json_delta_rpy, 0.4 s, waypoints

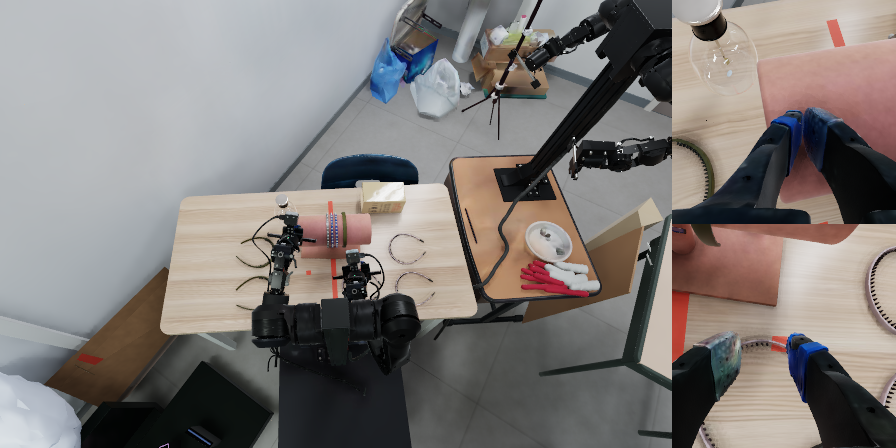R 270 -92 138, 74 -11 -67, 1 -98 18, 24. L 394 116 213, 78 -17 -60, -21 -98 0, 1. Camera -179 3 1316, 46 -2 -89, -6 -100 -1

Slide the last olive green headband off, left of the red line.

{"right": {"position": {"x": 47.9, "y": 36.7, "z": 60.6}, "rotation": {"roll": 10.7, "pitch": -3.1, "yaw": -2.0}, "grip": 0.25}, "left": {"position": {"x": -4.3, "y": 1.4, "z": -9.6}, "rotation": {"roll": 0.4, "pitch": 1.7, "yaw": 0.1}, "grip": 0.02}}
